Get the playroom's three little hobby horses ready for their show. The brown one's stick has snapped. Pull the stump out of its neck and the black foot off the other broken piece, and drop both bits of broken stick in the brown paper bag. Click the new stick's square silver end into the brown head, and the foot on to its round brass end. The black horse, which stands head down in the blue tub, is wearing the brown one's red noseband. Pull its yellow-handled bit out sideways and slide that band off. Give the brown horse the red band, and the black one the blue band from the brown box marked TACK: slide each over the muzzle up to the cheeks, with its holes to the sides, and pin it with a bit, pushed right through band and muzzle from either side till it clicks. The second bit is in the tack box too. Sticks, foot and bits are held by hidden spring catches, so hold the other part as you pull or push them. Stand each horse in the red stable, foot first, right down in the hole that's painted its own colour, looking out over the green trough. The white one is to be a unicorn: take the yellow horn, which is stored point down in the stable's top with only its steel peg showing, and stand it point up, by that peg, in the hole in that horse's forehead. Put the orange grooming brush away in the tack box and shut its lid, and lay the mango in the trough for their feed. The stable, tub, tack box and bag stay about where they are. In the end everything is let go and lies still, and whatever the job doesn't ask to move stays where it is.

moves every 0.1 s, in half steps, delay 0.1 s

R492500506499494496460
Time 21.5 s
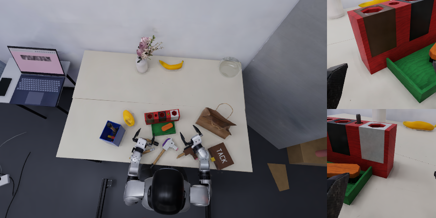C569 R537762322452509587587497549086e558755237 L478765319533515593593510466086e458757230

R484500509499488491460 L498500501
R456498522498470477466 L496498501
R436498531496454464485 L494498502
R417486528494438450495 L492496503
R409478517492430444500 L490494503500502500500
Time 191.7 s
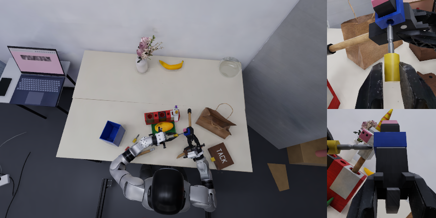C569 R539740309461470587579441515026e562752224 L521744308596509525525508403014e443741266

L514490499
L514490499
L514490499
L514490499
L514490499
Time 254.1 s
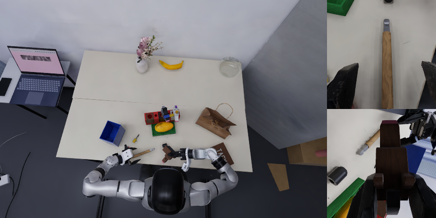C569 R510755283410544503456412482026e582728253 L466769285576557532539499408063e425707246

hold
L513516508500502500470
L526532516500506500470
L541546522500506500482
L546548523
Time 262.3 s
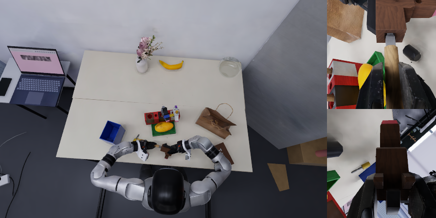C569 R509759288416551480478436426026e575726266 L493756295589543516474575440013e427721255

L517502493
L519500491
L520498490
R497498500 L522498489
L520498490
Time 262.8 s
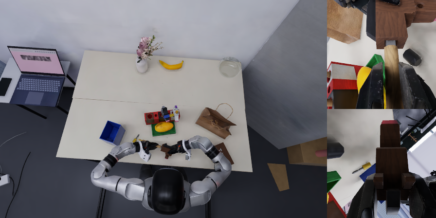C569 R509759288416551480478436427026e575726266 L495756295588544517474575439013e427722255

L514498492
L510498493
L500500500500500500490
hold
hold
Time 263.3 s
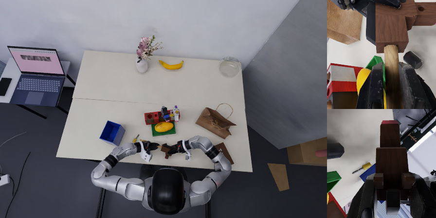C569 R509759288417551480477436427026e575726266 L496757295588544517474575439013e427722255

hold
L500500500500500500514
L500500500500500500514
L500500500500500500511
L497500500
Re505480504 L495494494
Re504478505 L492488489
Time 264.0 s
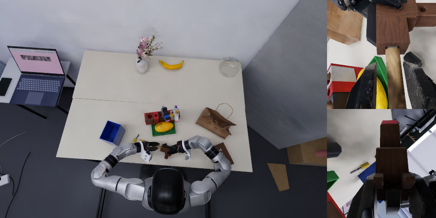C569 R509759288417551480479436426026e575726266 L496756294588544517474575439026e427719254

L478468476498488497500
L467450472495478494500
R513494501499506506490 L451440484486454488500
R524488500497508512490 L448436503478438479500
R547468490497518527490 L448462520454438471500
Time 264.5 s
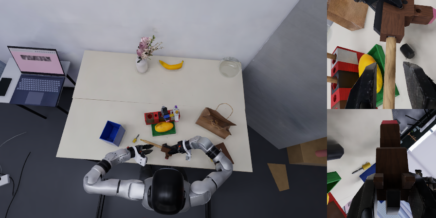C569 R511759288415549482477434428026e578722262 L485748291582546535491570429026e425705249

R562452487498524538490e551468424 L454488531439444463500
R574434476500534544490e555446398 L475532538419464467500
R569420469504538549490 L489566540409484477500
R558418458508546541490 L529588533413492492500
R548412460516552533490 L552602524418494513500
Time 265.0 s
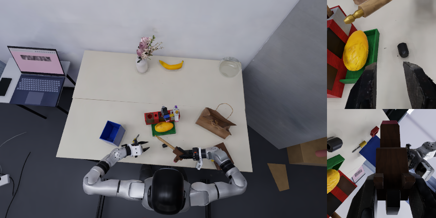C569 R528750280403525506477425438026e586712245 L484753299584545530522521405026e426709251

R529426469520546520490 L565598497437488533500
R518442480521542512490 L566590479453480544500
R510468490515530507490 L543562471475482540500
R511490495507522500490 L528540474485488531500
R506500498503512500490 L504524485493492517500
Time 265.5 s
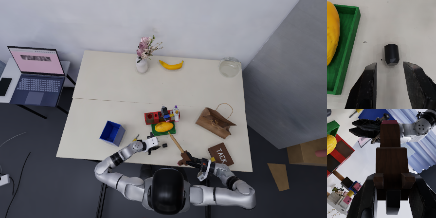C569 R533739275407514533467430436026e584694237 L497767298569569522531499405026e430725261

R508506497498506497490 L501510492497498507500
R505506496 L498506497
R505506496
R504506495
R505506496
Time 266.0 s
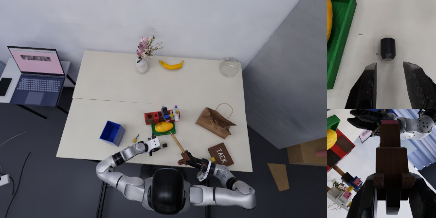C569 R533739275408515535465431437026e583693237 L498768297567571521532498405026e431726263

R503504498
hold
hold
hold
hold
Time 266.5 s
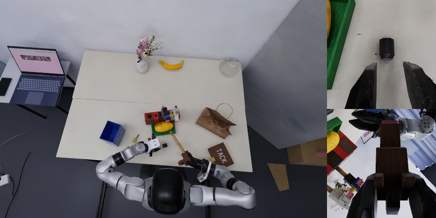C569 R533740275408516535464430438026e583693237 L498768297567571521532498405026e431726263

L508518504500500500516
L516536508501502502516
L526552516500500503509
L529558519
L527548517
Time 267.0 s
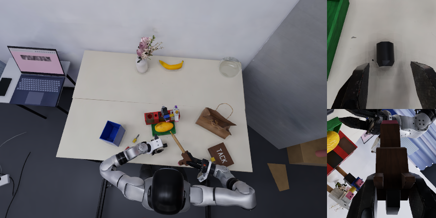C569 R533740275408516535464430438026e583693237 L503775298568570520530497405041e435731265

L521538515
L512522513
L510514510
L503506508
L502502506
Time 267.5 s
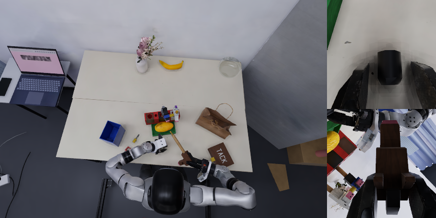C569 R533740275408516535464430438026e583693237 L507781299567572520531498405041e439736267

L499498506
L501498504
L501498504
L501498504
L501498504
hold
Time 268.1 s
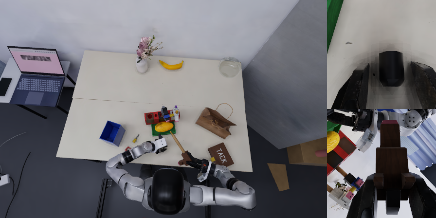C569 R533740275408516535464430438026e583693237 L506781300567572521531498405041e439736267

hold
hold
L500500500500500500460
L500500500500500500460
L500500500500500500473
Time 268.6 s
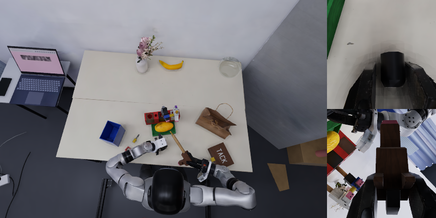C569 R533740275408516535464430438026e583693237 L506781300567572521531499405022e439736267

L500500500500500500479
L500500500500500500479
L500500500500500500479
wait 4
R500502500 L500490500
R502506499 L500480500
R503516498498494497490 L495458504510512500490
R503522498496490495490 L493440507517522500490
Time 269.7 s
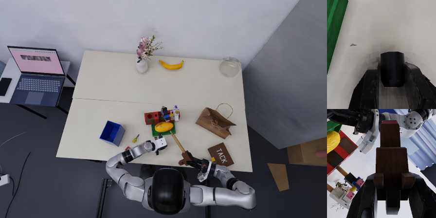C569 R534740275408516535464430438026e584694237 L506778301566572522530501405022e438734268

R506534495493486490490 L485436511534544500490
R508542497492484489490 L487440512547562500490
R511552495488480484490 L486450505560574501490
R514556495489478481490 L490456497564580503490
R514554495488480479490 L486466495566582502490
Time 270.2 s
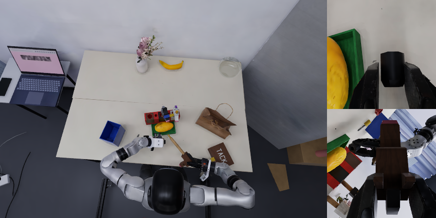C569 R535749274406526522466429438026e586700237 L504765303575565513488533407022e435727269

R512550496489482481490 L484472499567582503490
R509538496491486484490 L479488508558572502490
R508530497493490487490 L476494515551564502490
R507518500496494491490 L479498515534542500490
R504512502498496494490 L481500511521526502490
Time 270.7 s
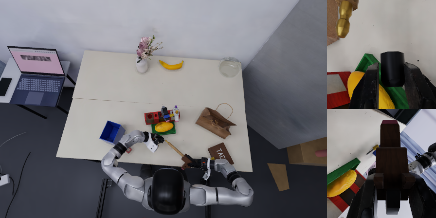C569 R537757272408537510465429439026e587706238 L500763304578563499447565446022e436726271

R502504503 L487498507510510500490
L495496506
R500498503 L497494507
R500498503 L499494506
R498498504 L499494506
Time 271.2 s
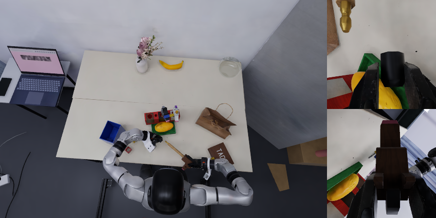C569 R538758272408538509465429439026e587706238 L499763305577564498443566452022e438727272

R500498503 L499494506
L500496503
L500496503
hold
hold
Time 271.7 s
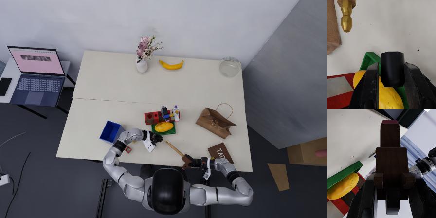C569 R538758273408538509464430439026e587706238 L499762305577563499444567452022e438727272

hold
hold
hold
L501488502499500498490
L505476504496502495490
L509456506494502492490
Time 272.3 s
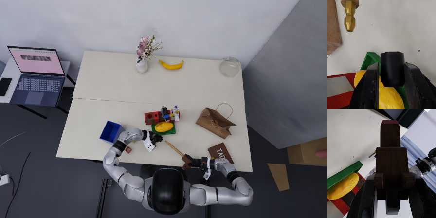C569 R538758273408538509464429439026e587706238 L499761305578563498445567451021e438726272

L515442507495504489490
L517450500495502489490
L516466495497502492490
L511484492
L508492494
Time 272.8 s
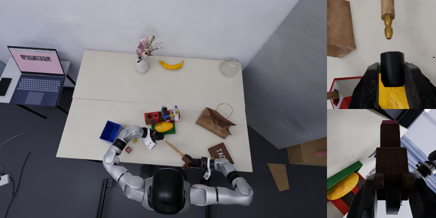C569 R538758273408538509464429439026e587706238 L502753306582558495448569449021e438724274

L503496498
L503496500
L503496500
L503496500
hold
hold
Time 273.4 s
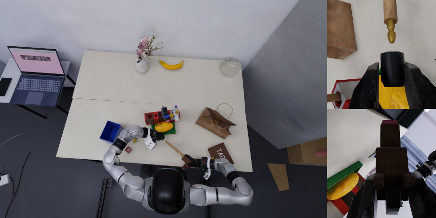C569 R538758273408538509464429439026e587706238 L502752306582558495448569449021e438724273

hold
L504498495500498500490
L507498490
L508498487502496499490
L503504490
L499506496
L500504497
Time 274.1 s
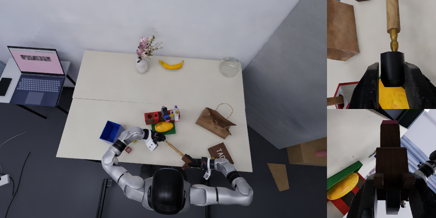C569 R538758273408538509464429439026e587706238 L504751304582557496450570449022e437723273

L499506498
L504506495
L507508493
L507508490
L511506487
